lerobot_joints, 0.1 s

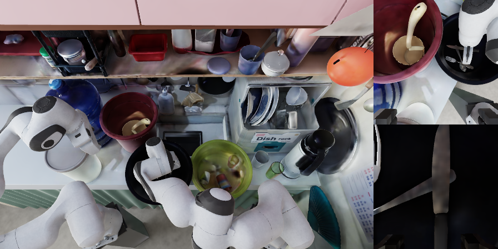R joints -117 -56 124 -111 63 113 48, 240 114 48, -25 -10 -96, 34 -94 1, 54. L joints 0 -79 40 -153 36 92 65, 288 377 406, 10 -18 -98, -86 -50 0, 78. Camera -135 -12 1233, 51 0 -86, 0 -100 0
{"right_j1.pos": -117.5, "right_j2.pos": -55.5, "right_j3.pos": 123.7, "right_j4.pos": -110.9, "right_j5.pos": 62.7, "right_j6.pos": 113.4, "right_j7.pos": 48.4, "right_grip.pos": 69, "left_j1.pos": -0.1, "left_j2.pos": -78.8, "left_j3.pos": 40.5, "left_j4.pos": -153.2, "left_j5.pos": 35.8, "left_j6.pos": 91.6, "left_j7.pos": 65.2, "left_grip.pos": 100}

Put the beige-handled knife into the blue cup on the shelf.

{"right_j1.pos": -118.0, "right_j2.pos": -57.5, "right_j3.pos": 125.3, "right_j4.pos": -110.5, "right_j5.pos": 64.7, "right_j6.pos": 116.2, "right_j7.pos": 46.2, "right_grip.pos": 70, "left_j1.pos": -0.1, "left_j2.pos": -78.8, "left_j3.pos": 40.5, "left_j4.pos": -153.2, "left_j5.pos": 35.8, "left_j6.pos": 91.6, "left_j7.pos": 65.2, "left_grip.pos": 100}
